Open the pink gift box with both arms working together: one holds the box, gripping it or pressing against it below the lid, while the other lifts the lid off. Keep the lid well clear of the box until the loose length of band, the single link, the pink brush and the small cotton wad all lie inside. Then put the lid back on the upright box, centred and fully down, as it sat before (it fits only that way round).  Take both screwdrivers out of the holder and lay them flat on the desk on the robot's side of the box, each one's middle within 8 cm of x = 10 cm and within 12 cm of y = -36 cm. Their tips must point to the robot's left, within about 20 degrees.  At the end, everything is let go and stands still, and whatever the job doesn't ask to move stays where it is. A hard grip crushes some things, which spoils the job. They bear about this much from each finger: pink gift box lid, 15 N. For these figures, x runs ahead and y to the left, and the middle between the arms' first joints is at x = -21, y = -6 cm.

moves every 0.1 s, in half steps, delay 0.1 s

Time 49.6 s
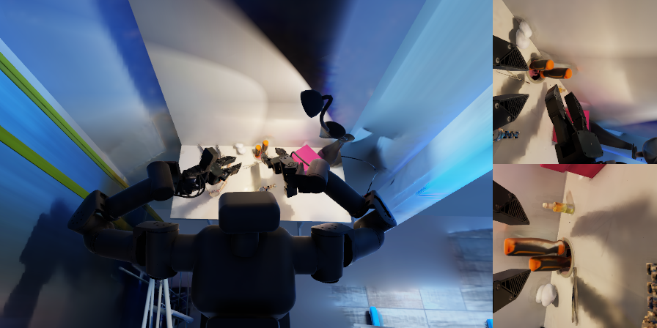C562 R525775410473560575406500466056e608744316 L491757387566550556565500424030e375730312

R500498504
hold
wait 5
R495508521500500500490
R487516544500500500490
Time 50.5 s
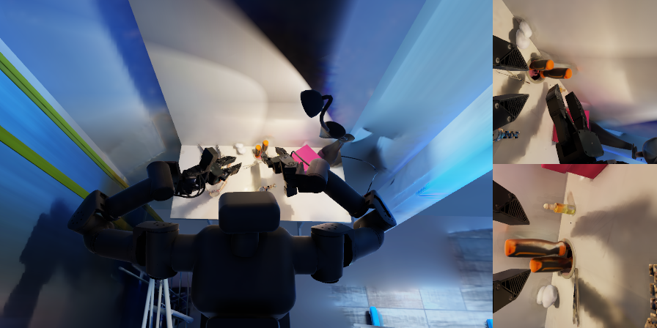C562 R525775411473559576406500466054e607744317 L491757387566550556565500424030e375730312

R485514542498498500492
R486508534
R490502532
R490502530
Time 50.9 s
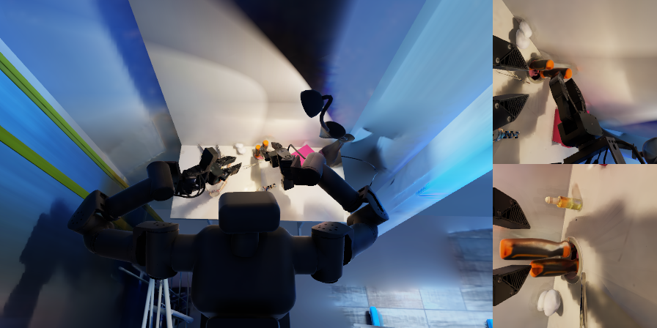C562 R523777419472560575406500465046e603745321 L491757387566550556565500424030e375730312

R494502519500500498474
R499502506500500498474
R500502498500500500481
R500502498500500500490
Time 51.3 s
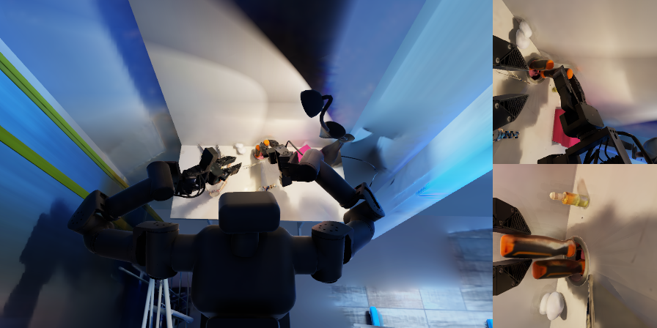C562 R521778422472560575406500465030e600745324 L491757387566550556565500424030e375730312

R502502498500500500490
R502502498500500500490
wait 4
R500486500
R500472500
R500442502
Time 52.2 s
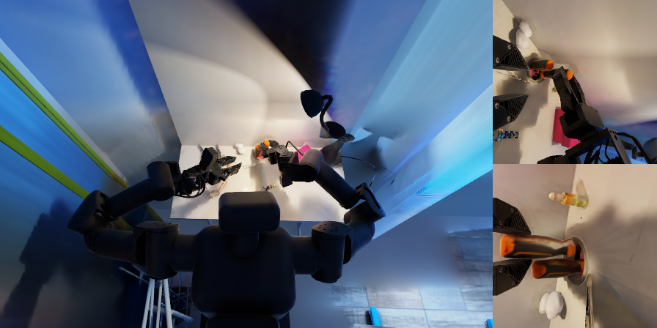C562 R522778421472561574406500465030e601744324 L491757387566550556565500424030e375730312

R499412508
R498360516508502503490
R500500500500500500490
R500500500500500500489
